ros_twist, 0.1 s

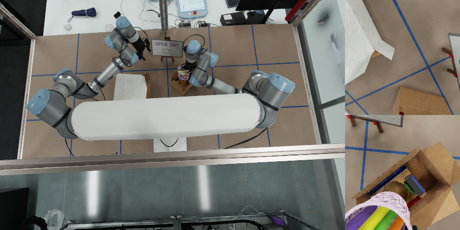R 452 -177 277, -1 0 -100, 7 -100 0, 6. L 555 127 336, -20 -35 -92, 86 -50 0, 76. Camera -189 -24 1645, 22 0 -98, -6 -100 -1

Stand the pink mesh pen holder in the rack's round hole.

right_twist: {linear: {x: -0.001, y: -0.008, z: -0.138}, angular: {x: 0.07, y: -0.12, z: -0.09}}
right_gripper: {position: 0.000}
left_twist: {linear: {x: 0.000, y: 0.000, z: 0.000}, angular: {x: 0.00, y: 0.00, z: 0.00}}
left_gripper: {position: 0.076}
